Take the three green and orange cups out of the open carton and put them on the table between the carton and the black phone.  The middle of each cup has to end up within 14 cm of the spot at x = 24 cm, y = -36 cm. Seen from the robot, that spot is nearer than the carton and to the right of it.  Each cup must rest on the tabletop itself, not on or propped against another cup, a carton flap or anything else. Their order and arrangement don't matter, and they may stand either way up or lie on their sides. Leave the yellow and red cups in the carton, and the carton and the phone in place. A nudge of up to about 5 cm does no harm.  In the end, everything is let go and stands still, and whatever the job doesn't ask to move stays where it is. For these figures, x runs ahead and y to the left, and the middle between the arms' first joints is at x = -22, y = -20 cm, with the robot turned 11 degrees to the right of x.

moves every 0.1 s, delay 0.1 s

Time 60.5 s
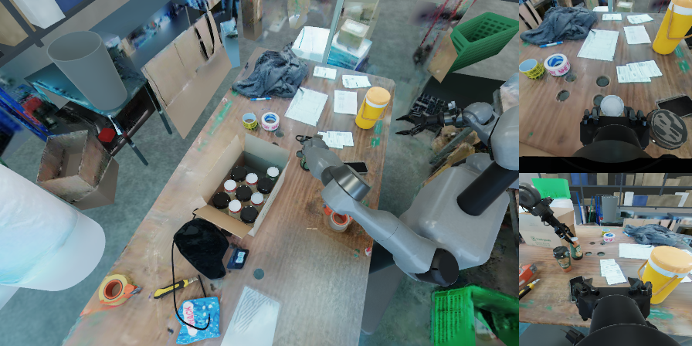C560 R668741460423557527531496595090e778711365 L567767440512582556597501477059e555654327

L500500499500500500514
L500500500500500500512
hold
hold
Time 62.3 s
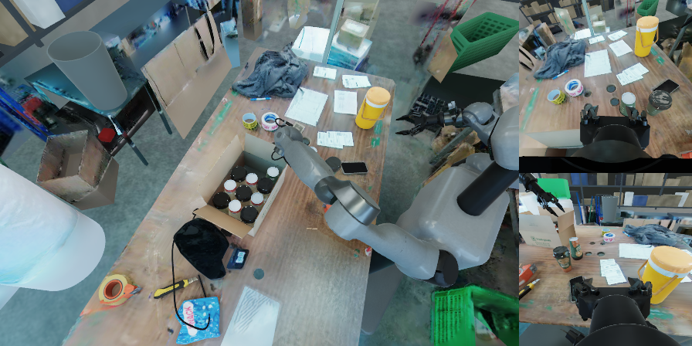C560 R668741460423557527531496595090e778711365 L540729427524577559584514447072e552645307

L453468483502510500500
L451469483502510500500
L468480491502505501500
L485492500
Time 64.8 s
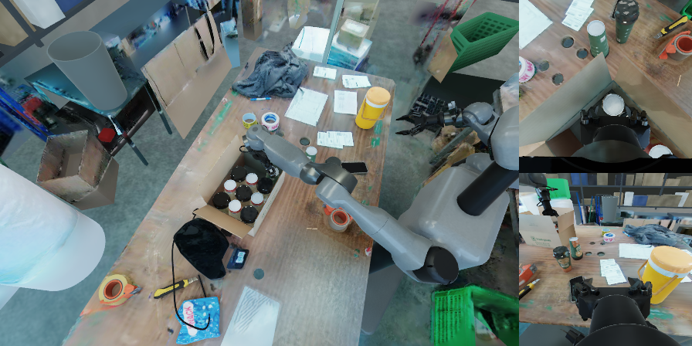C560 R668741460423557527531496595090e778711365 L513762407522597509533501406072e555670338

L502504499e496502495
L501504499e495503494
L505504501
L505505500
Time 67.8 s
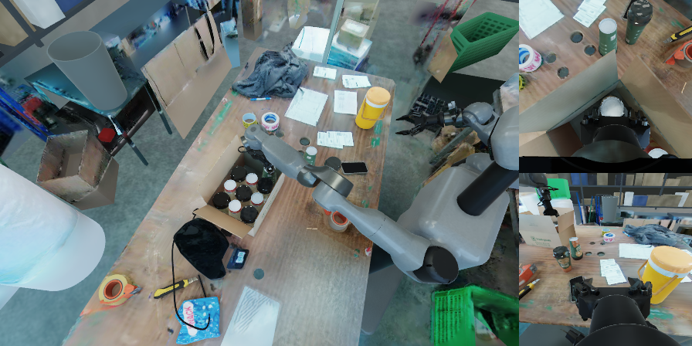C560 R668741460423557527531496595090e778711365 L511760409521597512547500412060e553674337

L490474506501481501490
L491475504500481501490
L496468501501483501490
L499463501501484501490
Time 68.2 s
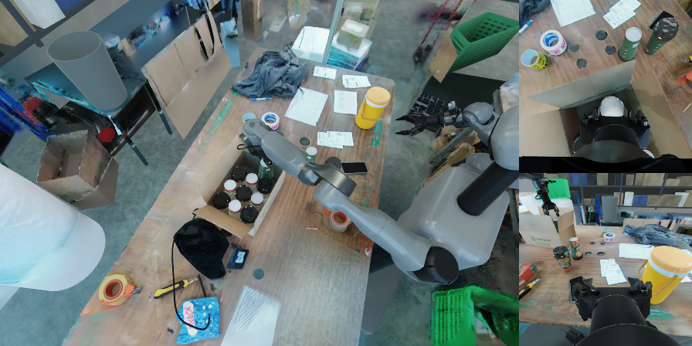C560 R668741460423557527531496595090e778711365 L508750412516597518570502428060e554668335

L500452499502484501490e502468481
L500447501502484502490e504468481
L501441501503488502490
L502439502504493504490
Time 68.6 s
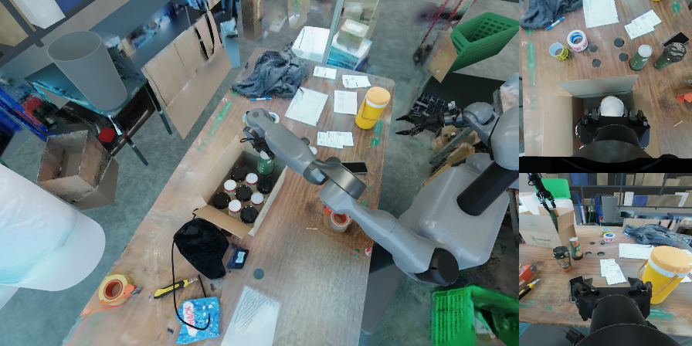C560 R668741460423557527531496595090e778711365 L507731412509597523584505447060e555656328

L509440500504497505490
L518442499504500505490
L532449497504502502490
L540455495503503500490
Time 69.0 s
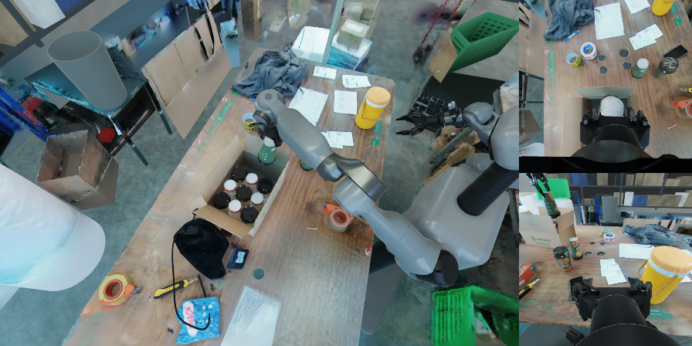C560 R668741460423557527531496595090e778711365 L512708411502596528586513451060e560642320

L547461493503504498490
L551464494503504497490
L551466492502504496490
L551466493502504496490
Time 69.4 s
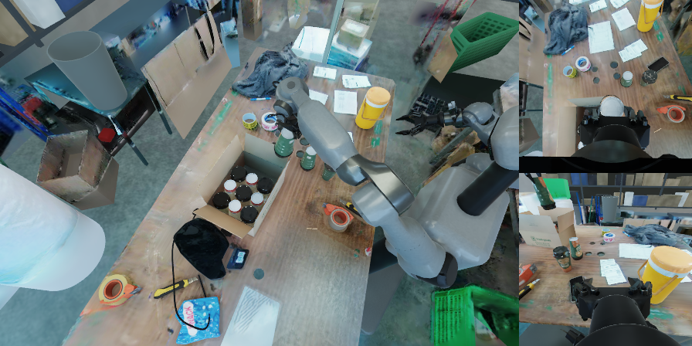C560 R668741460423557527531496595090e778711365 L530693409506595532584512448060e567630310

L550466493502504496490
L550466492502504496490
L531480496501503498490e516486491
L511493499e510493498
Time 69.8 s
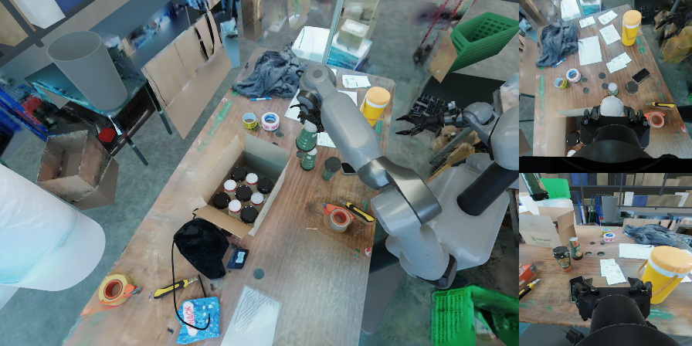C560 R668741460423557527531496595090e778711365 L549680406513593534582509444060e573623303

L499502499
hold
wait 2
L500507502e499501501
L500527506499501501490e497503505
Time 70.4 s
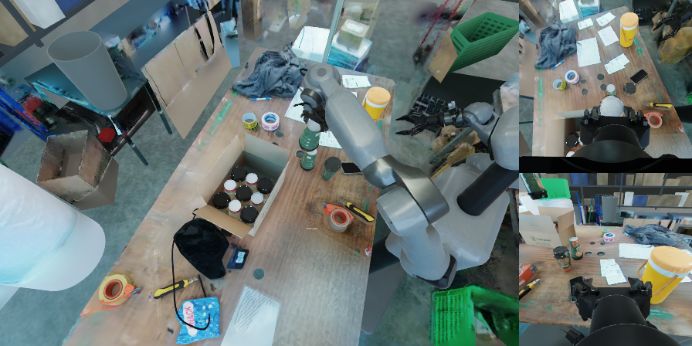C560 R668741460423557527531496595090e778711365 L550679406513593534582509444060e574622303

L503555510497502501490e493507511
L508583511494503500490e490512518
L515601507493503500490e488515523
L522611501493503500490e488517524
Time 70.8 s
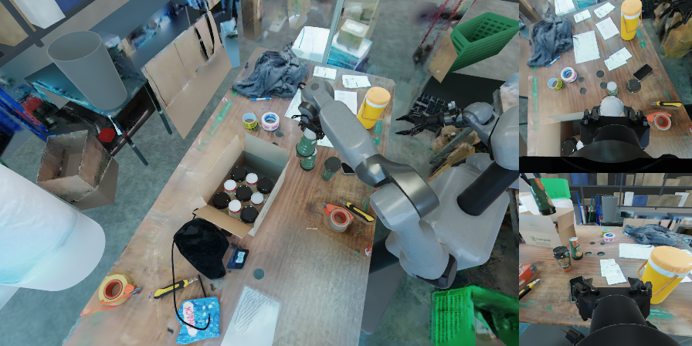C560 R668741460423557527531496595090e778711365 L551702411511594531581510442060e572625307

L530613492493504499490e488519524
L535609483493503498490e488520524
L536598477493502498490e489519522
L535581474494502498490e491517519
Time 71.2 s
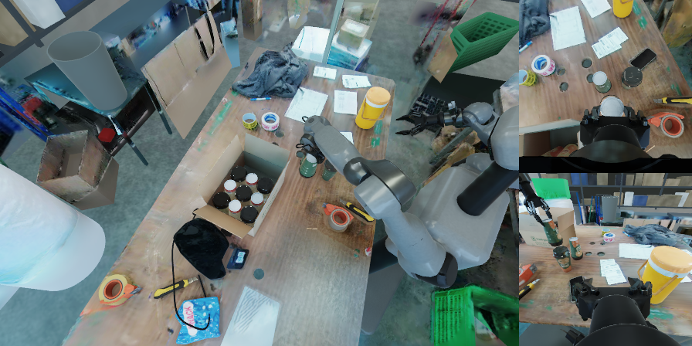C560 R668741460423557527531496595090e778711365 L561744409512596524579506439060e568631316

L530561476496502498490e493514514
L519537483497501498490e496509508
L509516491e498504504
L502504498
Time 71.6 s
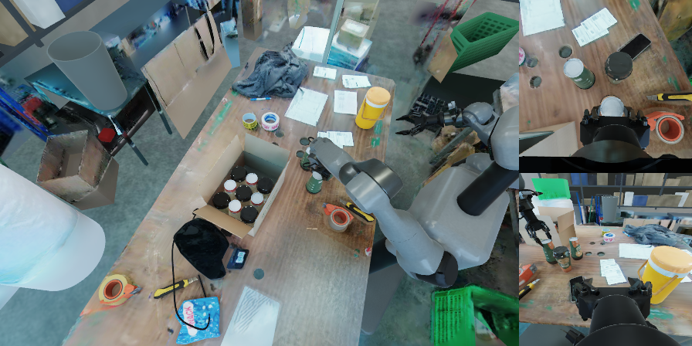C560 R668741460423557527531496595090e778711365 L570764402514597519578501437060e565636321

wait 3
L501502500
L501504500
L500505500e487511494
L500506500e484513493
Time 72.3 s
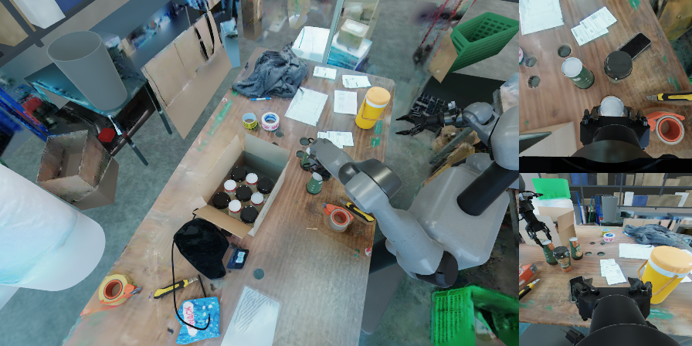C560 R668741460423557527531496595090e778711365 L570766401514597519578501437060e565637321

L502503501
L502501501
L500500501
hold
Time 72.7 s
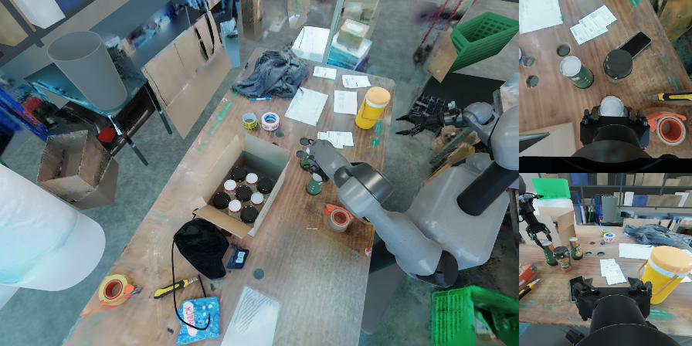C560 R668741460423557527531496595090e778711365 L570767401515597519578501437060e561640320

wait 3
L500499500500500500514
L499499500500500500513
L499499500500500500511
hold
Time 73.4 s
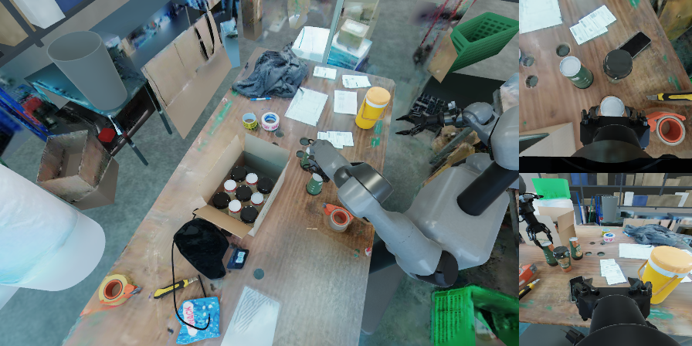C560 R668741460423557527531496595090e778711365 L571767401515597519577501437070e561640319

hold
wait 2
L500476500
L500453500
L499438503
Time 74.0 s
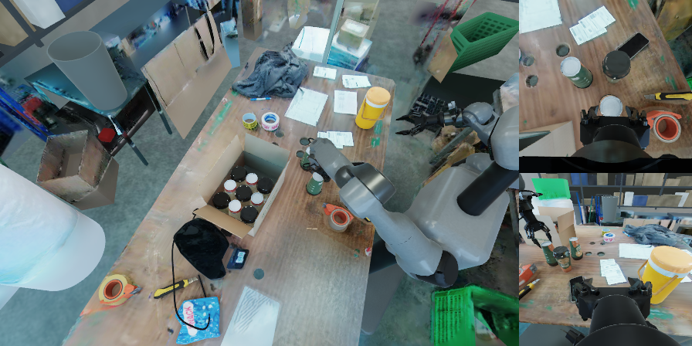C560 R668741460423557527531496595090e778711365 L571762401515597518577500437071e563638318

L499439503
L498463503
L498487503
hold
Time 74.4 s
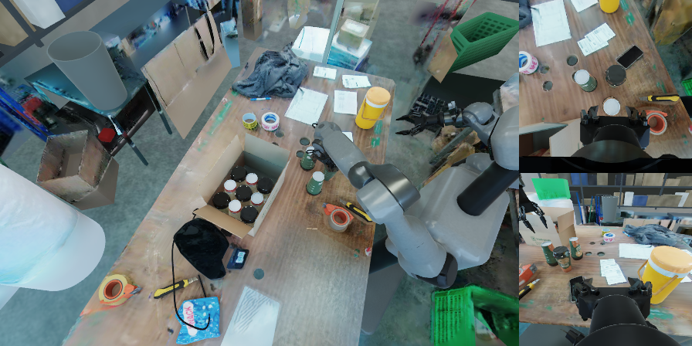C560 R668741460423557527531496595090e778711365 L570743402514597519578501437071e568629312

hold
hold
hold
hold
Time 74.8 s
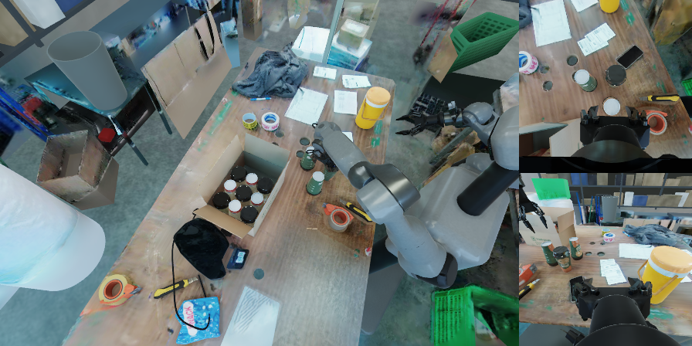C560 R668741460423557527531496595090e778711365 L570743402514597519578501437071e568629312

hold
hold
hold
hold
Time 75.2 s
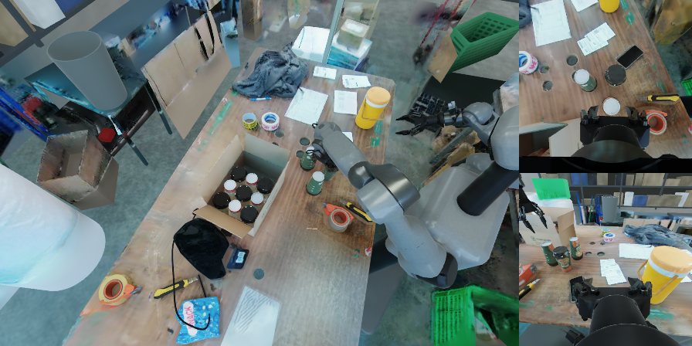C560 R668741460423557527531496595090e778711365 L570743402514597519578501437071e568629312

hold
hold
hold
hold
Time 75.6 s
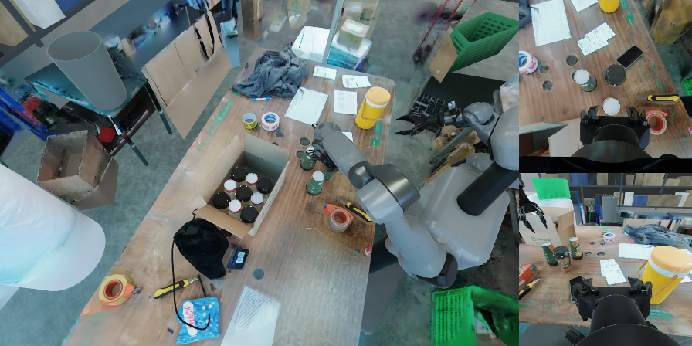C560 R668741460423557527531496595090e778711365 L570743401515597519578501437071e568629312

done
